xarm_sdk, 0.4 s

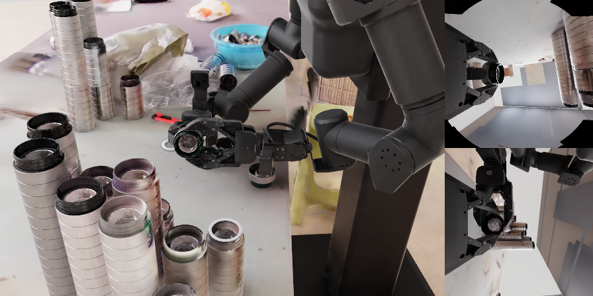R 292 53 165, 9 98 17, 100 -9 0, 68. L 295 58 164, 100 -9 0, -1 -18 98, 68. Camera 255 939 695, -4 -85 -53, -100 4 1
right.set_servo_cartesian([292.0, 53.4, 164.9, 0.7, -80.0, -96.1])
right.set_gripper_position(535)
left.set_servo_cartesian([294.8, 57.5, 164.2, 90.2, -10.2, 84.8])
left.set_gripper_position(536)

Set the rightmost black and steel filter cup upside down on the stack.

right.set_servo_cartesian([290.5, 40.4, 162.3, 0.8, -80.5, -96.0])
right.set_gripper_position(650)
left.set_servo_cartesian([294.7, 68.3, 166.2, 90.1, -11.1, 84.8])
left.set_gripper_position(482)
